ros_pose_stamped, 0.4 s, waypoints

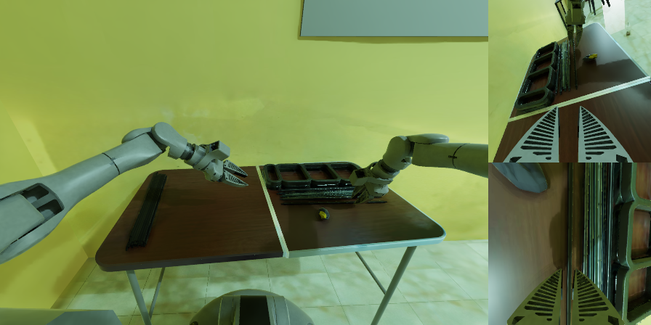R 445 -449 30, 42 2 -91, 91 4 42, 20. L 402 36 157, 32 -71 -63, -90 -4 -42, 34. Base. Camera -241 25 566, 89 1 -46, 1 -100 0
right_pose: {position: {x: 0.4448, y: -0.4488, z: 0.0303}, orientation: {x: 0.674, y: 0.707, z: 0.154, w: 0.147}}
right_gripper: {position: 0.0198}
left_pose: {position: {x: 0.4020, y: 0.0359, z: 0.1569}, orientation: {x: 0.588, y: -0.684, z: 0.415, w: 0.121}}
left_gripper: {position: 0.0342}
base: {forward: 0.0000, left: 0.0000, turn_left: 0.000}

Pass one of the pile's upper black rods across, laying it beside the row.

right_pose: {position: {x: 0.4251, y: -0.4504, z: 0.0897}, orientation: {x: 0.675, y: 0.706, z: 0.155, w: 0.148}}
right_gripper: {position: 0.0215}
left_pose: {position: {x: 0.4018, y: 0.0359, z: 0.1569}, orientation: {x: 0.589, y: -0.684, z: 0.414, w: 0.121}}
left_gripper: {position: 0.0364}
base: {forward: -0.0004, left: 0.0004, turn_left: 0.000}
